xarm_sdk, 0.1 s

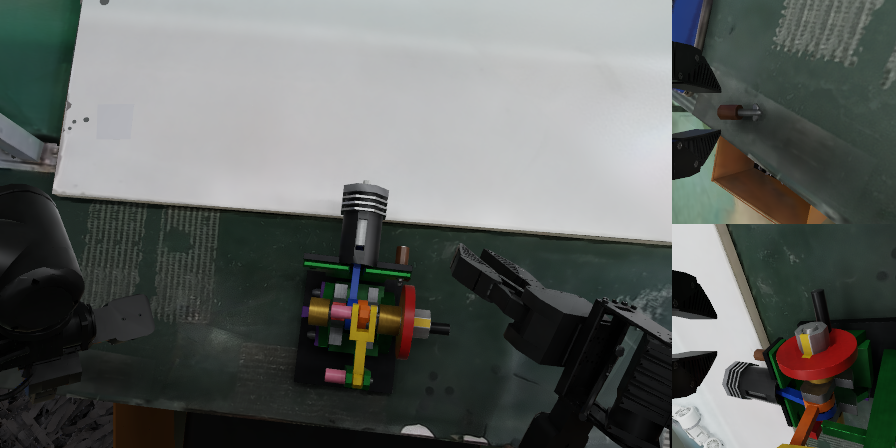R 316 -139 142, 50 41 -76, 2 88 48, 31. L 145 397 17, -17 48 -86, -93 -36 -2, 36. Camera 203 9 893, 18 2 -98, 9 -100 0
right.set_servo_cartesian([316.4, -139.1, 142.1, 147.7, 25.6, 163.7])
right.set_gripper_position(246)
left.set_servo_cartesian([145.4, 397.4, 17.4, -179.0, 30.3, -68.5])
left.set_gripper_position(282)

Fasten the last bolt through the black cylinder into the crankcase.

right.set_servo_cartesian([316.2, -138.9, 141.9, 147.7, 25.6, 163.7])
right.set_gripper_position(253)
left.set_servo_cartesian([142.9, 401.3, 8.3, -179.2, 30.2, -68.2])
left.set_gripper_position(281)
